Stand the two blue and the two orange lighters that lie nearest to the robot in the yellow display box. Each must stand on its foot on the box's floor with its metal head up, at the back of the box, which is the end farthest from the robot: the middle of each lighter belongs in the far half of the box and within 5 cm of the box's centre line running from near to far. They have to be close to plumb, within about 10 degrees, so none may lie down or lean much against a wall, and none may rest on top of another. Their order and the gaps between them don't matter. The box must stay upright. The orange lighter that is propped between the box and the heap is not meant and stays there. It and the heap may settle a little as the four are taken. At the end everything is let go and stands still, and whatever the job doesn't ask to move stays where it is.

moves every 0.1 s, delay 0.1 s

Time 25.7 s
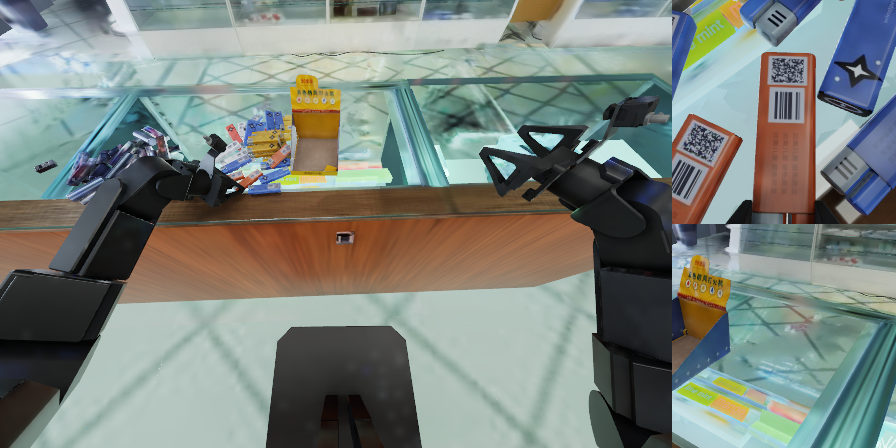C560 R570560326448508585585501553099e612591218 L439608340540577550579500438024e392579243

L500499500500500500491
L500499500500500500491
L500495500
L500491500
L503478499
L505467499
L519451502506510507490
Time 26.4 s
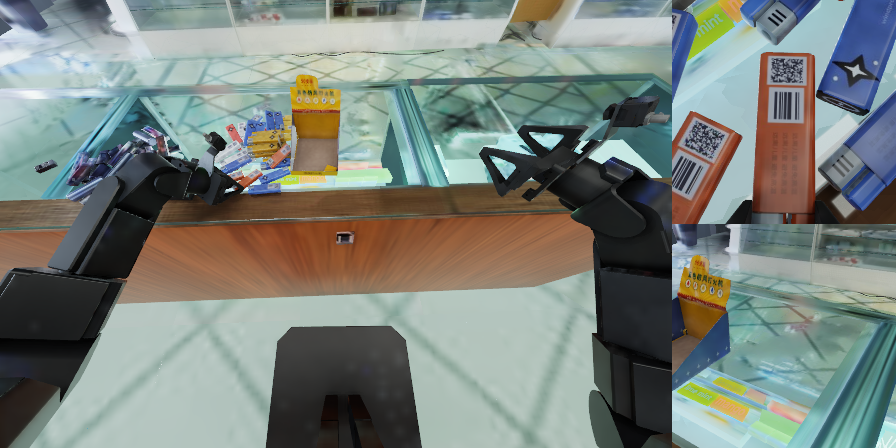C560 R570560326448508585585501553099e612591218 L440604339539578548579499438024e392578247

L528443505509517515490
L535449509512523521490
L536463509512526523490
L535477508510526524490e500466545
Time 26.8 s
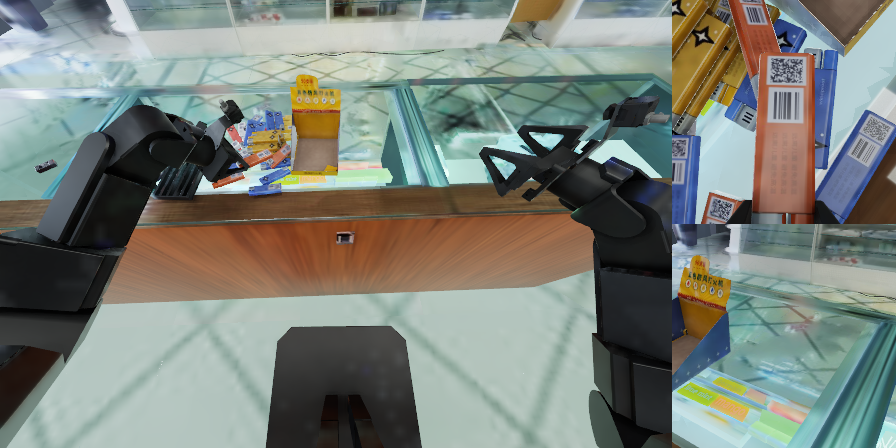C560 R570560326448508585585501553099e612591218 L449588342532581548559522422024e392572258

L534480510511526525490e503463546
L531484509510528526490
L528486512510526525490
L529490515509525525490
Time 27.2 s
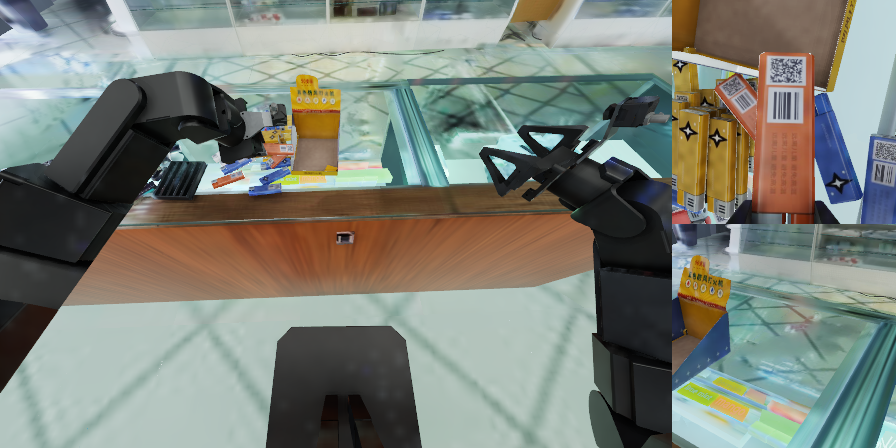C560 R570560326448508585585501553099e612591218 L463581347518584551505551414024e395558277

L529493514508526525490e520466540
L526493517509526525490e521465537
L522494517510526526490
L525497516508525524490
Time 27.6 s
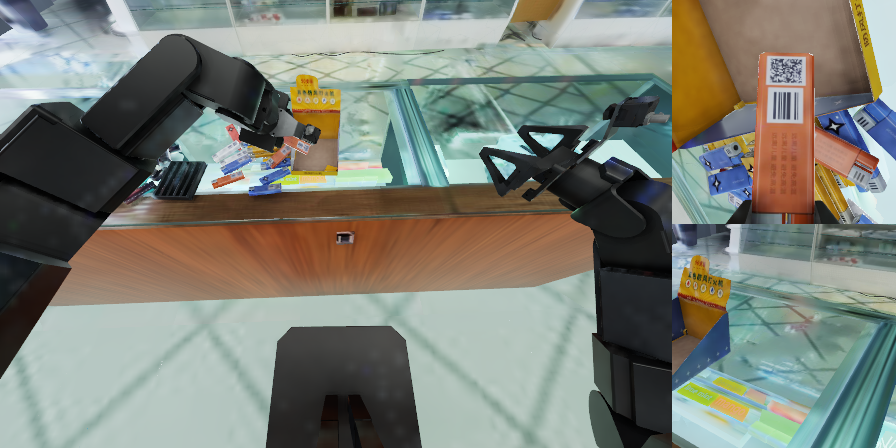C560 R570560326448508585585501553099e612591218 L472578353508581557459555428024e403548291

L527498516508525524490
L525497518509526524490e526453528
L525497517508526525490e524433527
L517497520510527529490
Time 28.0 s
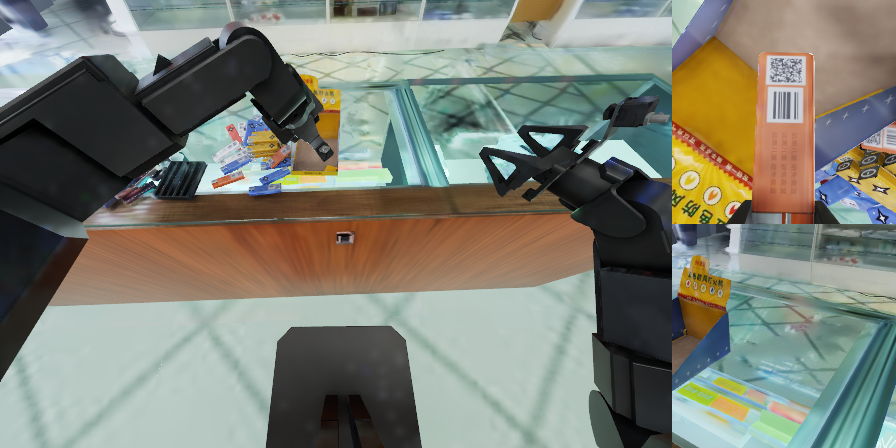C560 R570560326448508585585501553099e612591218 L482579361503576565419541457024e415536302

L522501519509527527490
L517508520508525526490
L512510526508522524490
L503516528505511516490
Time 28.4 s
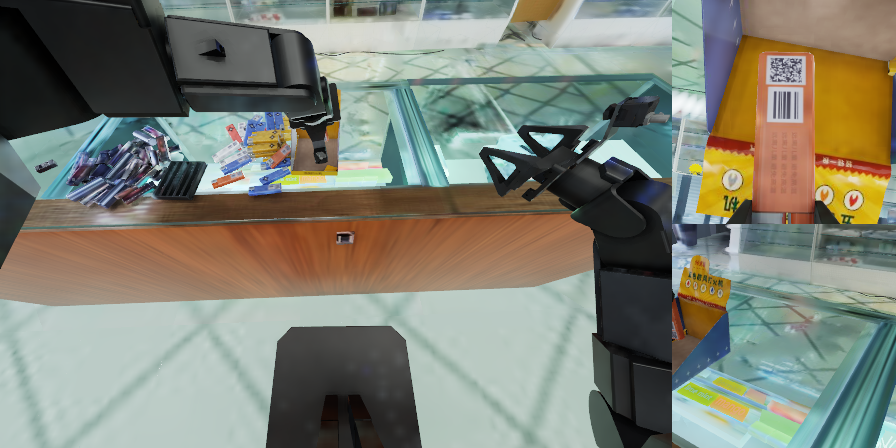C560 R570560326448508585585501553099e612591218 L491579371506567574401511498024e429512310

L501520528502503508490
L499518521
L495519512
L497514504
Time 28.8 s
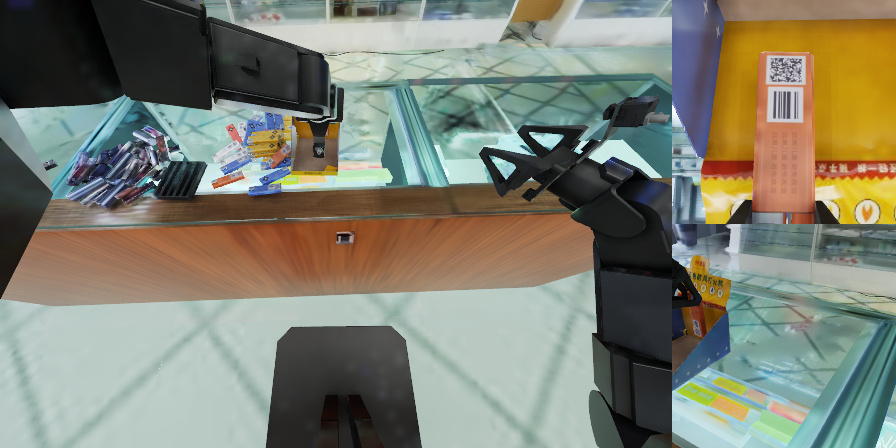C560 R570560326448508585585501553099e612591218 L493583381504563577400500506024e439509312

L498508500
L501504498
L501504498
L501504498
L501504498
L501504498
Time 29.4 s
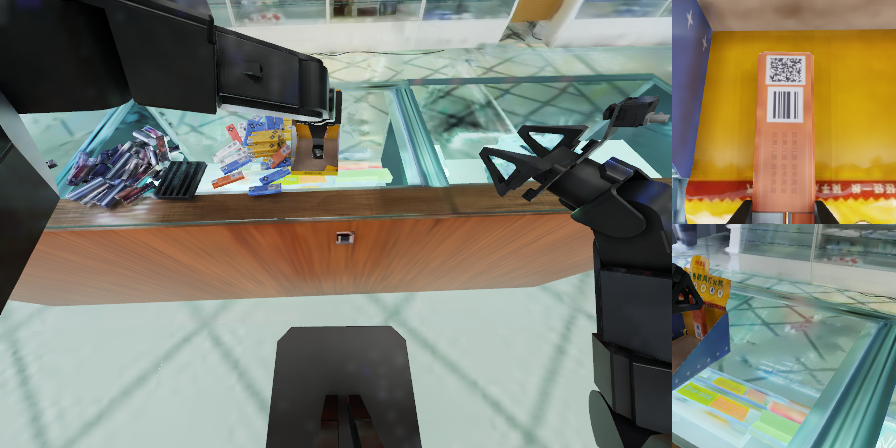C560 R570560326448508585585501553099e612591218 L492585382503564577400499505024e440510313

L501502498
hold
hold
hold
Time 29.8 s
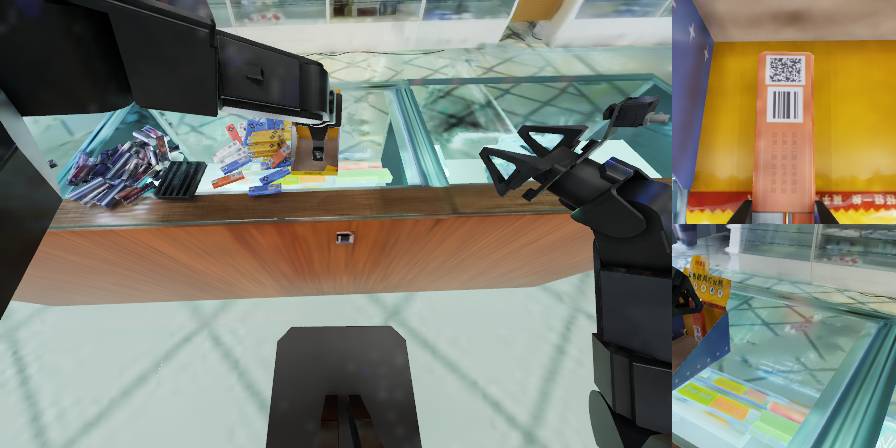C560 R570560326448508585585501553099e612591218 L492586381503564577400499505024e440511313

L502505502
L504511505
L503515506500501500490
L499514506
L496508505
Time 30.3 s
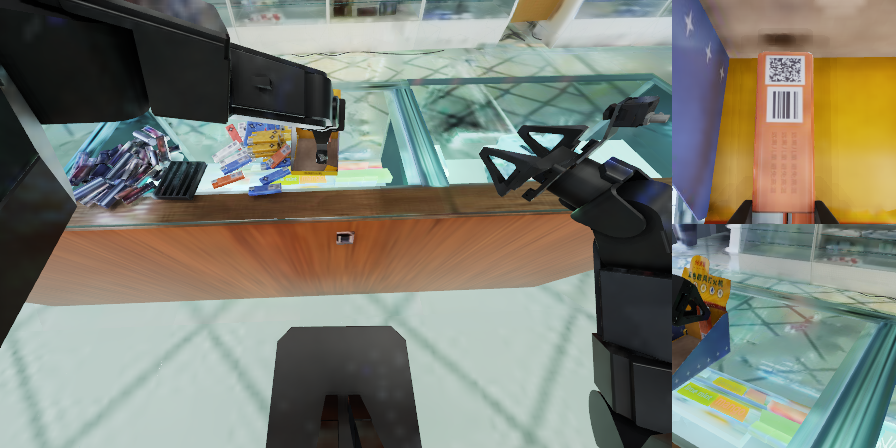C560 R570560326448508585585501553099e612591218 L494591383505564577400500507024e442514313

L497503504
L499501502500500500520
L499500501500500500520e497504500
L498500500500499500515
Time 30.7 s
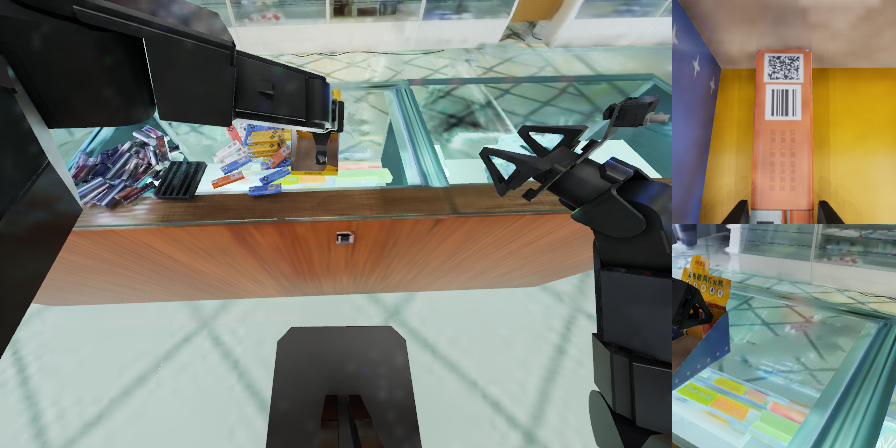C560 R570560326448508585585501553099e612591218 L494591384505564577400500507034e443515313

L498501499
L498499500
L498498500
L499498501
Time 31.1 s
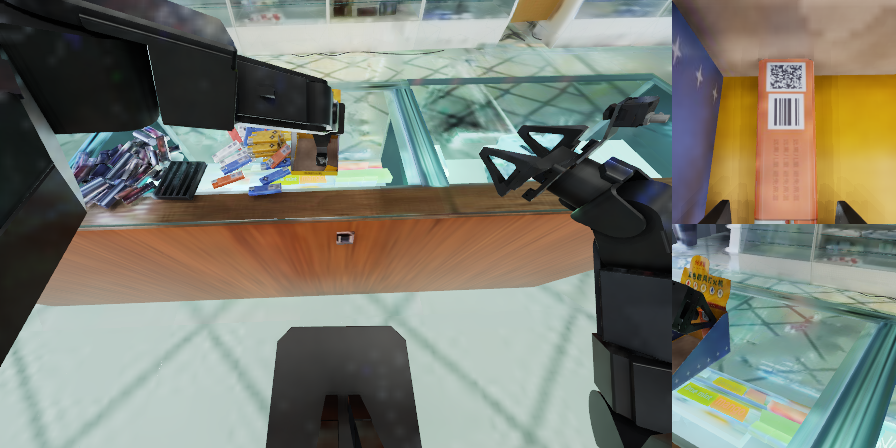C560 R570560326448508585585501553099e612591218 L494592383505564577400500507042e443516313

L499495498
L498494495
L498490490
L501488484
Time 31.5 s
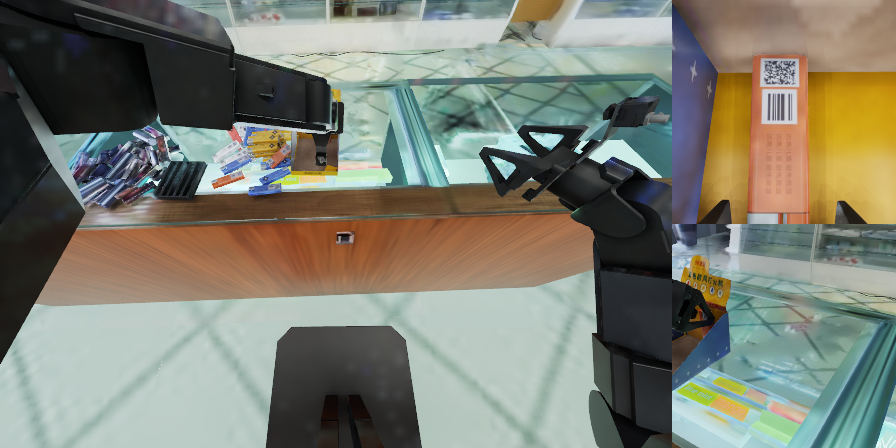C560 R570560326448508585585501553099e612591218 L493592383504564576400500505042e441516313

L501481479499501499500
L500477475498500497500
L493476466491492490500
L486478458485485483500
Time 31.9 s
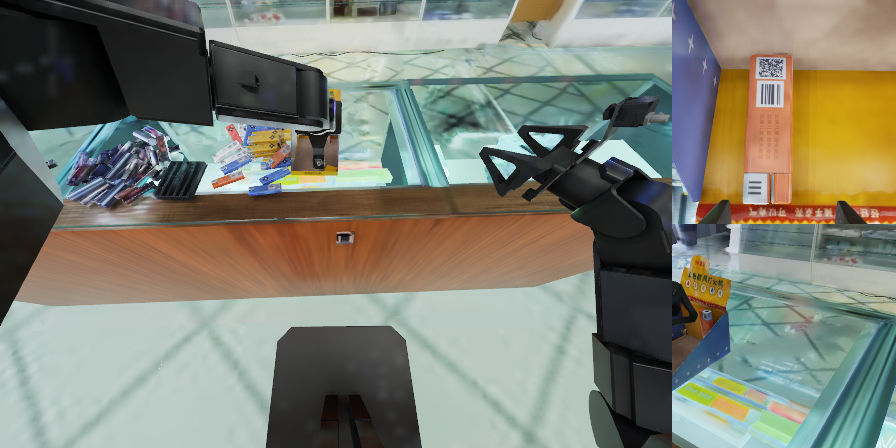C560 R570560326448508585585501553099e612591218 L490587374502568573400503500042e435514312

L484479462484482479500
L481491464481481477500
L478497470481480477494
L474495475482478478494
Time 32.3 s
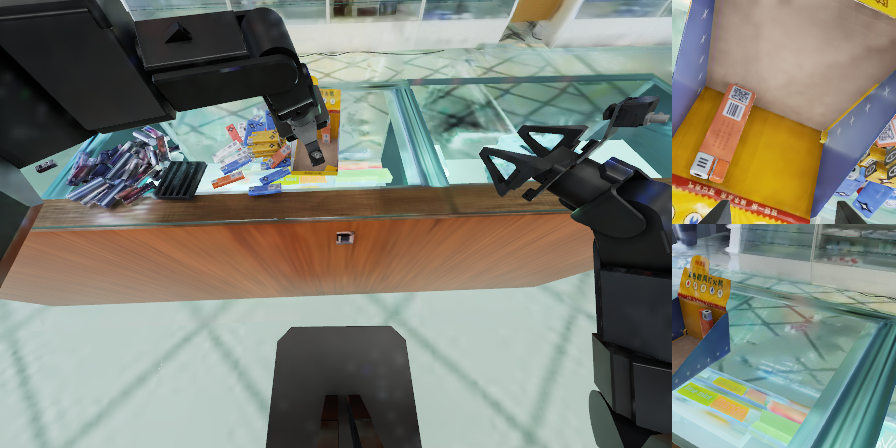C560 R570560326448508585585501553099e612591218 L483581358505585553409526468041e418520306

L471496480482477478500e462522476
L469499484482476478500e463506475
L455501491482475483500
L457503491481475481500
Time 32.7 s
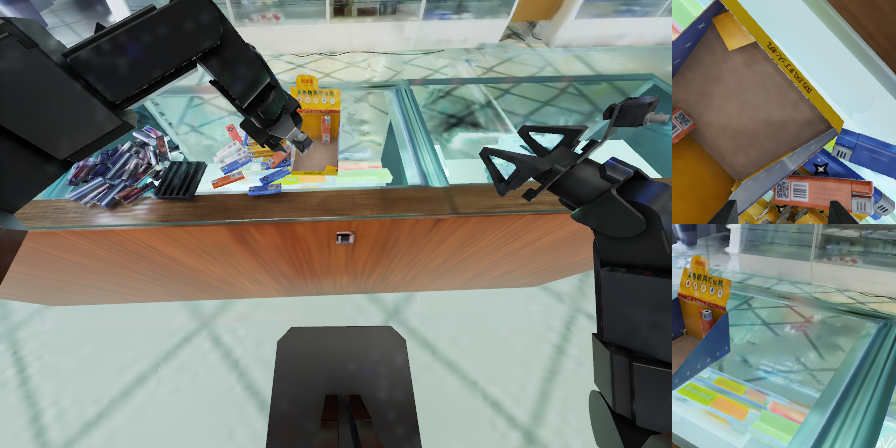C560 R570560326448508585585501553099e612591218 L472580347524593529439537430036e401530294

L459510488480475481500
L457512488480476482500
L456513489480476482500e471497469
L456514491480476482500e474498470
